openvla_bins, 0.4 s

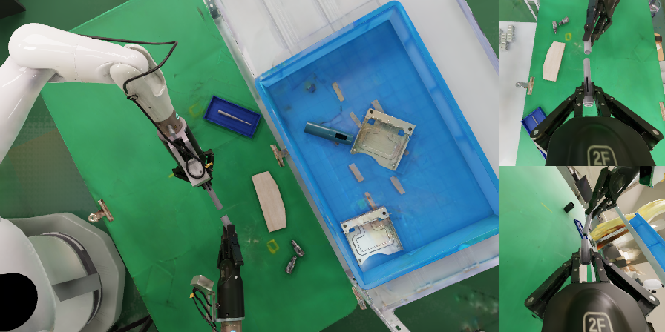R -58 180 1130, -5 -95 31, 53 -28 -80, 20. L -121 48 1109, 25 57 78, -88 48 -7, 16. Camera 1256, 0 -6 -100

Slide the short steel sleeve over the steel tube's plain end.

128 128 128 128 128 128 0 130 135 128 128 128 128 0
